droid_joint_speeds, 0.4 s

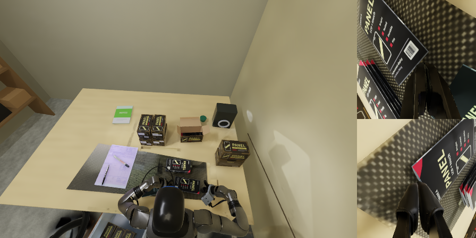R joints 8 -74 -3 -10 -21 -51 42, 181 -178 14, 17 59 -79, 55 61 57, 0. L joints -33 48 -39 -24 27 -10 -63, 200 12 15, 7 -62 -78, -44 69 -58, 0. Camera -72 -17 1042, 64 0 -77, 2 -100 2

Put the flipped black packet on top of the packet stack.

[0.01, -0.04, -0.02, 0.10, 0.02, -0.10, -0.03, 1.00, 0.02, 0.07, 0.05, 0.02, -0.08, -0.07, 0.02, 1.00]
